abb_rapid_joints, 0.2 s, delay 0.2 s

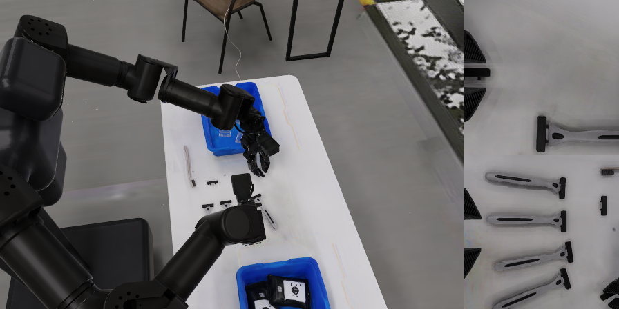R joints -63 -45 75 -94 -14 38 60, 479 -138 122, 0 38 -92, 100 1 1, 29. L joints -58 10 -56 -42 -11 37 -57, 593 118 22, 14 -24 -96, -93 -36 -5, 24. Camera 377 -625 1163, 9 59 -81, 99 -16 0
T_ROB_R: MoveAbsJ [-63.1,-45.4,75.0,-94.1,-14.0,37.9,60.3], vmax, fine, tool0;
T_ROB_R: g_MoveTo 29.0;
T_ROB_L: MoveAbsJ [-57.6,10.3,-56.3,-42.1,-10.9,37.3,-57.2], vmax, fine, tool0;
T_ROB_L: g_MoveTo 24.1;

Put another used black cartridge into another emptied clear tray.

T_ROB_R: g_MoveTo 29.7;
T_ROB_L: MoveAbsJ [-57.7,9.4,-56.3,-39.2,-10.8,35.6,-56.2], vmax, fine, tool0;
T_ROB_L: g_MoveTo 24.7;
